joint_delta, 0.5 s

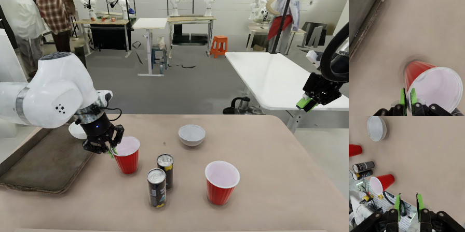R joints 11 -11 -29 -116 23 91 -29, 454 -447 251, -9 53 -84, 14 -83 -54, 30. L joints -24 -18 -7 -149 -12 142 -50, 394 168 99, 10 -18 -98, 49 -85 21, 8. Camera -90 -35 569, 83 0 -55, 0 -100 1

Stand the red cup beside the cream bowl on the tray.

R500500500500500500500501 L453464550433381605609501
